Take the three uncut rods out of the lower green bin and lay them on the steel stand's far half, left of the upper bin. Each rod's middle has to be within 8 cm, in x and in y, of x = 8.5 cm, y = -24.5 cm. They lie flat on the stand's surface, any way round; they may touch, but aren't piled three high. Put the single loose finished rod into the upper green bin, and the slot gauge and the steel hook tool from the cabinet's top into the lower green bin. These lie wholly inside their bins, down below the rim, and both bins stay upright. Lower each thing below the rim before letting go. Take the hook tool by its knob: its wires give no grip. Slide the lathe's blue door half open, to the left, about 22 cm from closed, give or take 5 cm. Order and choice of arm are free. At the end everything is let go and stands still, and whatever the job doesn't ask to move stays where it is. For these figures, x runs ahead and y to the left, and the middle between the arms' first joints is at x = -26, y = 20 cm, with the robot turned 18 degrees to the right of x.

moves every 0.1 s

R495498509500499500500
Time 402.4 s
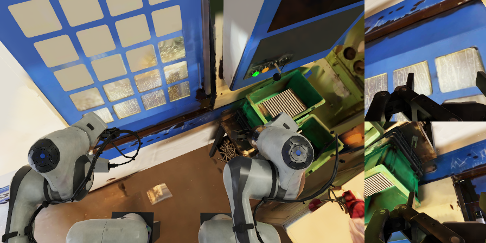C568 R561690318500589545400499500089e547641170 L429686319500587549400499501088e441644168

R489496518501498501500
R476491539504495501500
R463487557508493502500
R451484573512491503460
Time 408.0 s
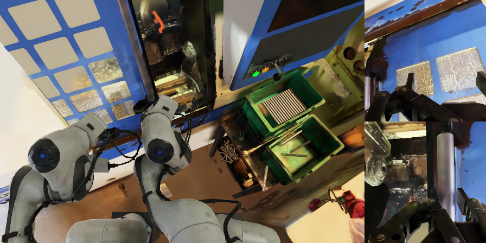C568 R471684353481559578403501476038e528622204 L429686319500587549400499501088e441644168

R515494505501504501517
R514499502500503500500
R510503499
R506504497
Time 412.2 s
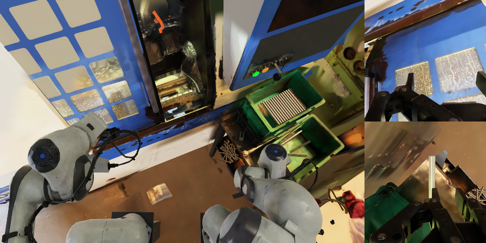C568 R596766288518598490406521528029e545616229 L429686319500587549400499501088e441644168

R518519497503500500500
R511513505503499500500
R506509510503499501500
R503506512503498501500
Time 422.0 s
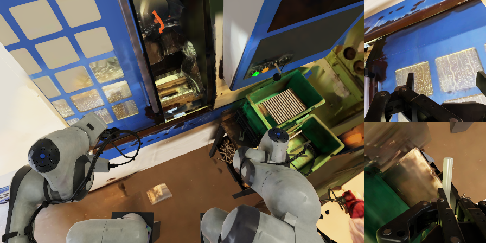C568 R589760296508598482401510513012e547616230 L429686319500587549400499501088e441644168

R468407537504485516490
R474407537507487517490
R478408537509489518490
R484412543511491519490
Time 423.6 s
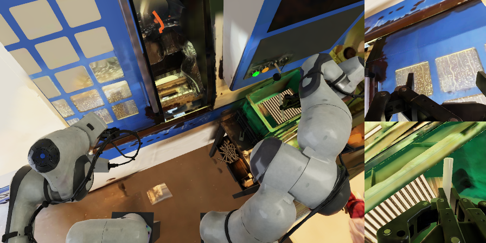C568 R616730361462593499407462503012e570632272 L429686319500587549400499501088e441644168

R531532537502503500490e518536540
R520525530503502499490e509526528
R511518525504502498490
R500509522504500498490
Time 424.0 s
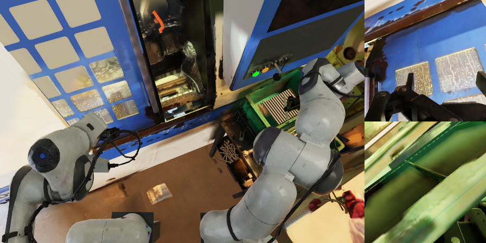C568 R627744366465594498407465508012e576641282 L429686319500587549400499501088e441644168

R493502519505499499490
R488496517505499501490
R486492515505499502490
R485491513504499502490
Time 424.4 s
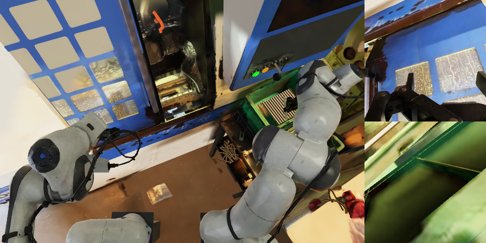C568 R629749367468595498406468509012e576644284 L429686319500587549400499501088e441644168

R484493513504499502490
R484493513504499502490
R484493513504499502490
R484493513504499502490
R484493513504499502490
R484493513504499502490
R484493513504499502490
R484493513504499502490
R484493513504499502490
R483491515504499502490
R482489518504499502490
R480489520504499502490
R478488522504499502490
R479488521504499502514
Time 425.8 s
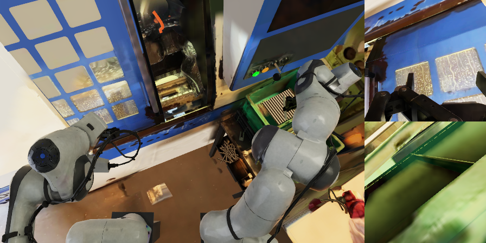C568 R628749369468595499406468509012e576644284 L429686319500587549400499501088e441644168

R480488519504499502510
R482487517504499503510
R483489514504499503500
R484489513504500503500
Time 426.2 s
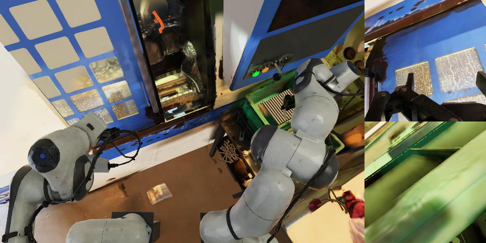C568 R627749370468595499406468508022e575644285 L429686319500587549400499501088e441644168

R484489513504500503500
R486489510503499502500
R490490507
R495491503
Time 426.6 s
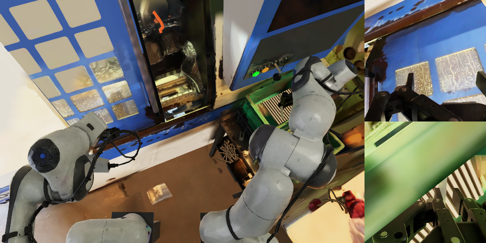C568 R623748374467594501406467508022e574644285 L429686319500587549400499501088e441644168

R498492499
R500494496
R500495495
R498497496
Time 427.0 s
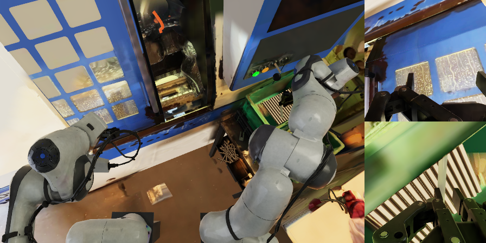C568 R624746374467594502406467507022e574644285 L429686319500587549400499501088e441644168

R497499496
R497501497
R498502497
R498501498
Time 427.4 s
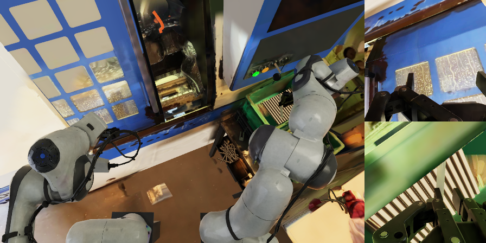C568 R623746373466594501406466507022e574643285 L429686319500587549400499501088e441644168

hold
hold
hold
hold
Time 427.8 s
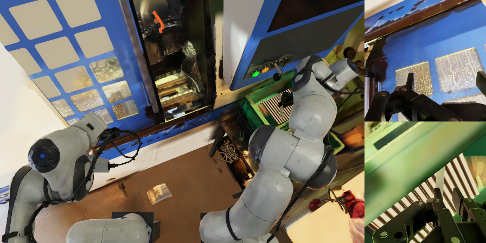C568 R623746373466594501406466507022e573643284 L429686319500587549400499501088e441644168

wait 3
R499489498500500501500
R498477496500501502500
R491459490500504505500
R485446485500507507500
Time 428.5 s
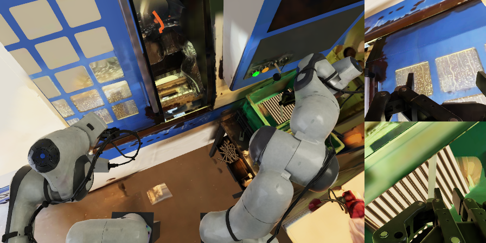C568 R621739372463593502407463507022e573640282 L429686319500587549400499501088e441644168

R474438475499511507500
R464436467497515506500
R453442456495519500540
R444448448492522495540
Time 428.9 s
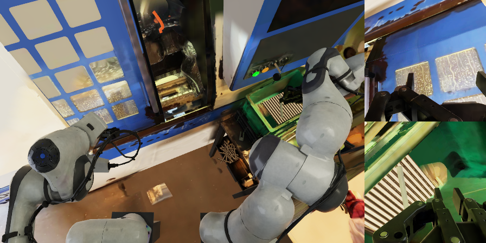C568 R612721364459591505411459520029e567630269 L429686319500587549400499501088e441644168

R441462443490523487540
R442472441490523482537
R447485444492524478524
R451494447494524476511
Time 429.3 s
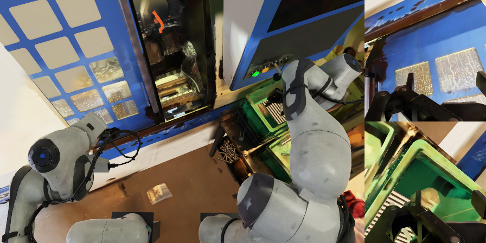C568 R597711350472596503413474541072e557618248 L429686319500587549400499501088e441644168

R457504453496524475500
R461511459497524475500
R468522469500524475500
R474529478501523475500
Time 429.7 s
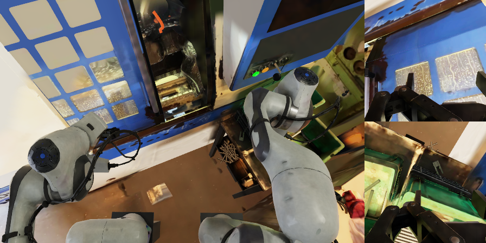C568 R581715336499600500423499564073e549616226 L429686319500587549400499501088e441644168

R481547491504524477500
R486561501506525478500
R494574512508524482500
R499583520509522485500
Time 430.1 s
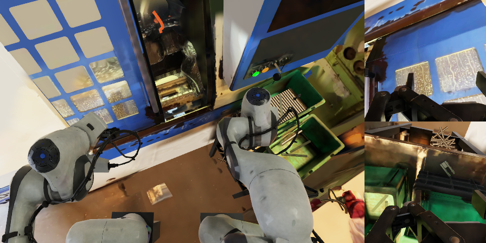C568 R574733333521598504442509581073e546616226 L429686319500587549400499501088e441644168

R504584526509519489500
R505583529509517492500
R506572528508515496500
R505563526508513498500
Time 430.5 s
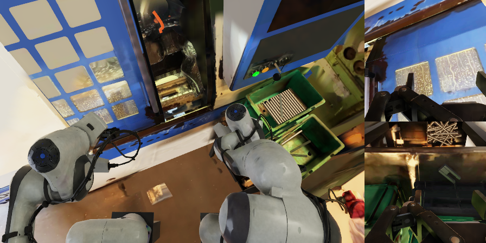C568 R574757336531595507458507590073e549617245 L429686319500587549400499501088e441644168

R506547524507510498500
R506537523507508498500
R506526521506506498500
R507520518506505499500
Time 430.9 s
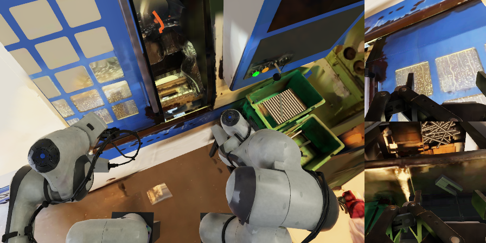C568 R574768338533594509465504594073e553620257 L429686319500587549400499501088e441644168

R506512516505504499500
R505507515504502500500
R504503515503501500500
R504502515
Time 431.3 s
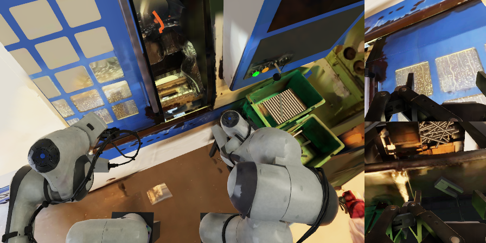C568 R575770339533594509467502594073e554621259 L429686319500587549400499501088e441644168

R504502514
R504502513
R504503511
R502503508
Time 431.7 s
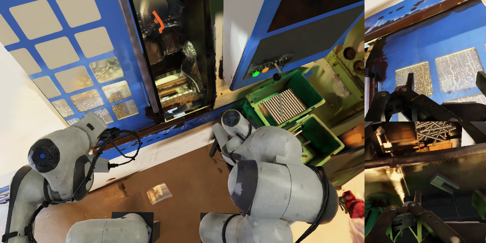C568 R576770341533594511467501595073e555622260 L429686319500587549400499501088e441644168

R500503505
R499501502
hold
R499498499
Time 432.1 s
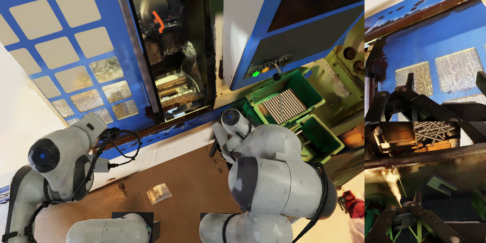C568 R576771343533594511467500595073e555623262 L429686319500587549400499501088e441644168

R500498498
R501498498
R501498498
R500498498
R500498498
R500498498
R500498498
R500498498
R500498498
R500498498
R500498498
R500498498
R500499498
hold
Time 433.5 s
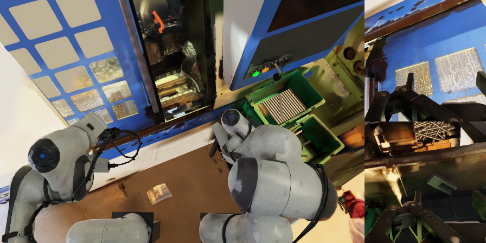C568 R576771342533594511467500595073e555622261 L429686319500587549400499501088e441644168

hold
hold
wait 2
R505509502
R510517504500499499500
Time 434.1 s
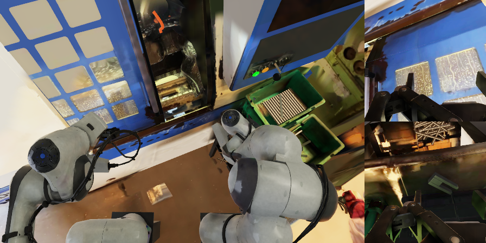C568 R576771342534593512467500594073e555623261 L429686319500587549400499501088e441644168

R511522504
R509526506
R506525509
R504523511
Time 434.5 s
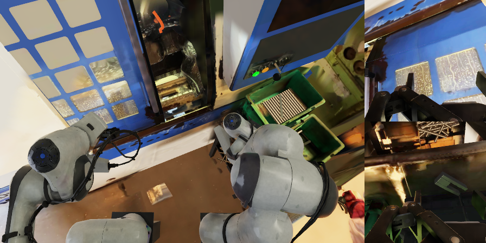C568 R579774341535593512467501594073e557624264 L429686319500587549400499501088e441644168

R502520512
R501518511
R501516510
R501516509
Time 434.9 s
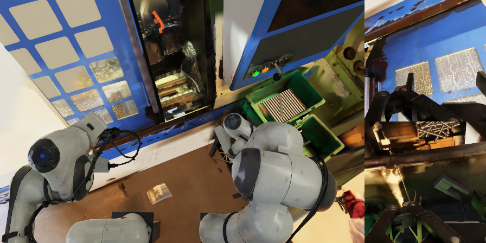C568 R580777341535593512467501594073e558626267 L429686319500587549400499501088e441644168

R500513509
R500512509
R500510509
R500510508
